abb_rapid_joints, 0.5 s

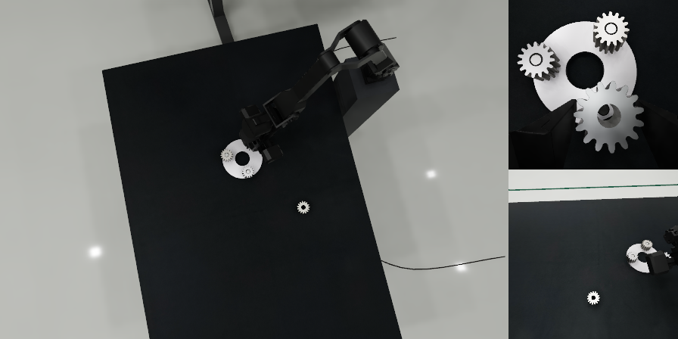R joints 16 123 61 -2 1 2, 424 118 72, 44 11 -89, 24 -97 0, 46. Camera 485 378 1185, -4 -15 -99, -97 23 0
MoveAbsJ [15.9,122.6,61.5,-2.1,0.8,1.5], vmax, fine, tool0;
g_MoveTo 45.9;

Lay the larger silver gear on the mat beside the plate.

MoveAbsJ [7.7,123.6,60.7,0.0,0.3,0.6], vmax, fine, tool0;
g_MoveTo 0.0;
